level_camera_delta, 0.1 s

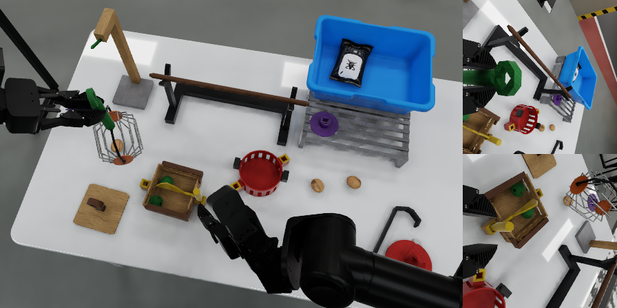R -44 770 215, -44 67 60, 80 -1 60, 36. L -263 637 370, 81 52 27, 32 0 -95, 20. Camera 896, 0 92 39, 100 0 0

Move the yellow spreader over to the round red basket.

R499503501501504501499 L496502501500499500487
